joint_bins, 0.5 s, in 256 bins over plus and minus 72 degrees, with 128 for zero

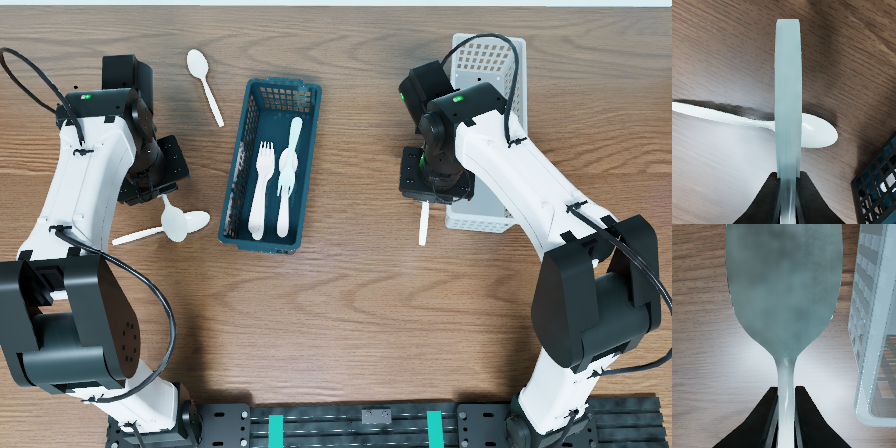R joints 22 110 88 -67 -1 29, 337 -112 107, 1 3 -100, -13 -99 -3, 8. L joints 4 103 81 -65 -3 -19, 342 287 123, 7 7 -100, 41 -91 -3, 8. Camera 14 26 909, 33 0 -95, 0 -100 0

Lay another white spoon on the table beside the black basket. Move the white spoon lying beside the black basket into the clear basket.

107 143 158 115 123 108 5 82 124 123 129 126 109 5
